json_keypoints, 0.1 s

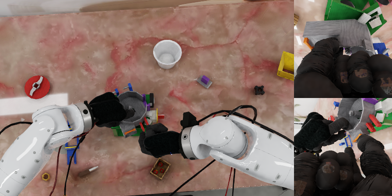R 333 -51 233, 51 12 -85, 24 -97 1, 22, tips 13 -128 197, 9 -164 196, 8 -122 129, 21 -120 123, 32 -118 111. L 397 25 167, -30 -39 -87, 76 -65 2, 1, tips 3 135 182, -3 153 184, -1 122 126, 9 123 120, 18 125 100. Camera 79 -20 1214, 34 -3 -94, -9 -100 0
{"right": {"points": [272.5, -65.8, 335.6, 328.1, -30.8, 233.0, 338.4, -72.0, 233.3], "thumb": [13.3, -127.9, 197.2], "index": [9.1, -164.3, 196.3], "middle": [8.2, -121.7, 129.4], "ring": [21.2, -120.3, 123.2], "little": [31.5, -117.9, 111.2]}, "left": {"points": [433.2, 71.5, 271.8, 404.8, 18.2, 167.6, 389.0, 31.7, 167.1], "thumb": [3.2, 134.6, 181.6], "index": [-2.9, 153.1, 183.8], "middle": [-0.8, 121.8, 125.5], "ring": [8.8, 122.8, 119.7], "little": [17.8, 124.6, 100.4]}}

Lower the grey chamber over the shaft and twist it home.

{"right": {"points": [272.5, -65.8, 335.6, 327.8, -29.4, 233.0, 338.8, -73.4, 233.4], "thumb": [13.4, -128.0, 197.1], "index": [9.1, -164.2, 196.2]}, "left": {"points": [432.5, 71.7, 263.7, 403.4, 18.5, 159.6, 388.2, 31.4, 159.2], "thumb": [3.0, 134.6, 181.6], "index": [-3.0, 153.4, 184.0]}}
